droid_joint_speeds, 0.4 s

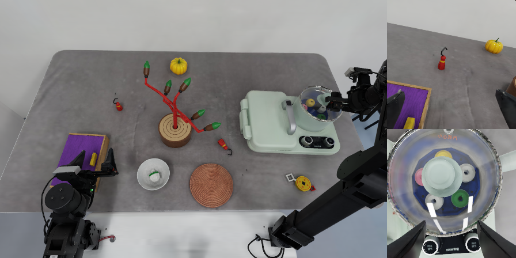R joints -34 109 110 -70 -14 -23, 386 -510 195, 34 -1 -94, -12 -99 -3, 52. L joints -1 2 0 -8 4 -13, 243 288 132, 98 -5 -19, -1 -97 22, 91. Camera 0 6 770, 46 -4 -89, -1 -100 4

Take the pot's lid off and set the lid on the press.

[0.28, 0.14, 0.32, -0.01, 0.30, 0.67, 0.43, 0.00, 0.00, 0.00, 0.00, 0.00, 0.00, 0.01]
